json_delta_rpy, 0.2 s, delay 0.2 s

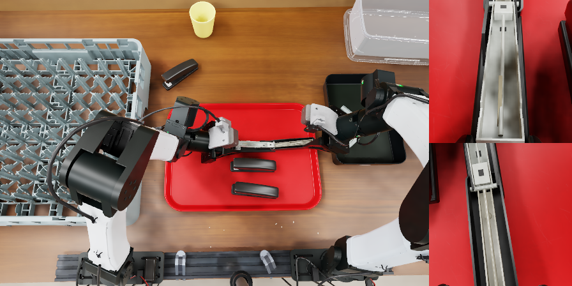R 299 -212 83, 4 57 -82, 98 -18 -7, 44. L 300 -31 16, -1 -89 -46, -100 1 1, 29. Camera 64 30 785, 31 0 -95, -2 -100 0

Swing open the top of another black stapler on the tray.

{"right": {"position": {"x": 8.5, "y": -10.5, "z": 10.6}, "rotation": {"roll": -1.4, "pitch": 2.7, "yaw": -7.6}, "grip": 0.60}, "left": {"grip": 0.00}}
